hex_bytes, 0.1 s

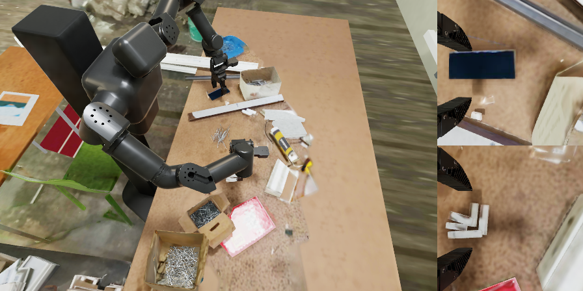R 101 1078 524, 1 100 1, 7 1 -100, 96. L 4 1077 1088, 0 100 0, 57 0 -82, 80. Camera 1126, 0 85 53, 100 0 0

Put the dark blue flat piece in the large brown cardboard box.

7FB8018008008008001708077F18068008008003DE
